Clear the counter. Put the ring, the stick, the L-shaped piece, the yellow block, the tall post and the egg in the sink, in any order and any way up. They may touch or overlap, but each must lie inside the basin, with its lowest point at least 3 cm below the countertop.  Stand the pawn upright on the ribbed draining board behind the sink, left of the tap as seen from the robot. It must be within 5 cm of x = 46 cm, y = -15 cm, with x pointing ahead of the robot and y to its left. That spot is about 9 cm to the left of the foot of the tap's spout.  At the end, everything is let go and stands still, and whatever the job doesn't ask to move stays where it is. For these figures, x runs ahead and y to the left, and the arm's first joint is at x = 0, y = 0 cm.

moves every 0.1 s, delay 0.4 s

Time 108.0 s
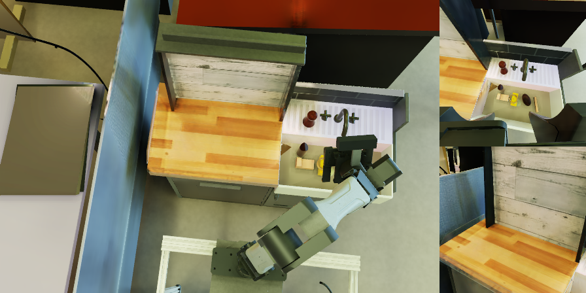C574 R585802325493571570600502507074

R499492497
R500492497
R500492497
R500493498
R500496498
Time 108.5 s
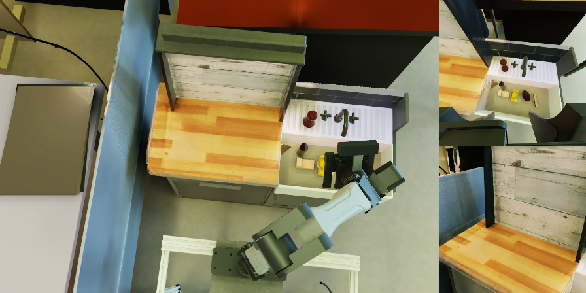C574 R584801322493572569600503507074

hold
hold
hold
hold
hold
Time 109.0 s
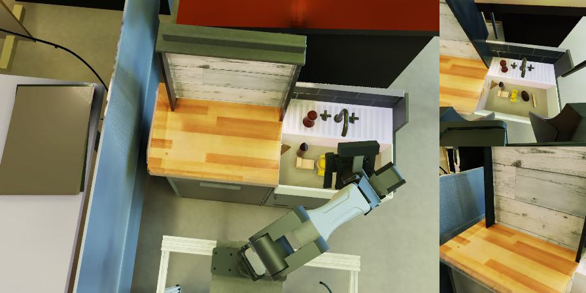C574 R584798321494571570600501506074

hold
hold
hold
hold
hold
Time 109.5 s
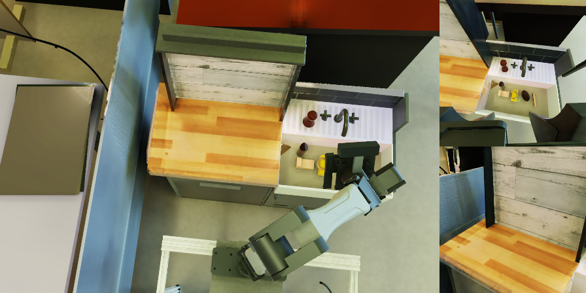C574 R584799321494571570600502506074

hold
hold
hold
hold
hold
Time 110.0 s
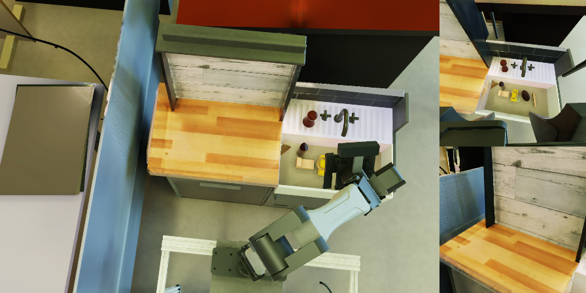C574 R584799321494571570600502506074

done
